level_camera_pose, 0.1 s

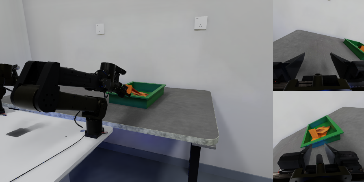R -80 206 820, 28 33 90, 82 41 -41, 43. L -631 210 1005, 41 24 88, 90 -22 -36, 88. Camera 331, 0 26 97, 100 0 0
R480551455528533590582541459043 L342552501541524588590478464088

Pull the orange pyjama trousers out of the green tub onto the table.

R488546465529547583559560446032
